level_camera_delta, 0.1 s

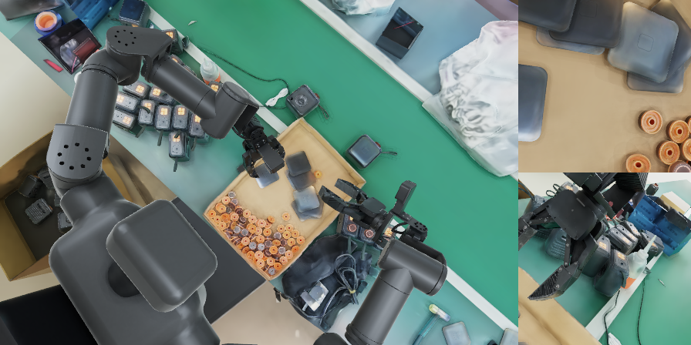R 188 970 112, -71 38 59, 63 71 30, 84. L 26 1122 182, 24 91 -34, -82 1 -57, 84. Camera 1209, 0 99 15, 100 0 0

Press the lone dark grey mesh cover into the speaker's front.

R500500500500500500501 L494522488499507500501
